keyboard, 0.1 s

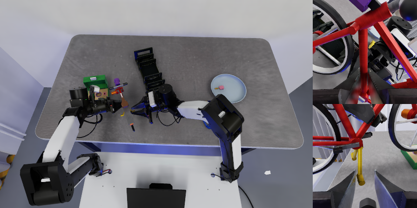R -114 732 346, -97 18 -15, -13 10 99, 22. L -149 667 355, 86 34 38, 51 -64 -57, 9. Camera 852, -1 89 46, 100 1 0

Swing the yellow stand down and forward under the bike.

R> a1 r1 w4 i5 j2 x1 L> x9
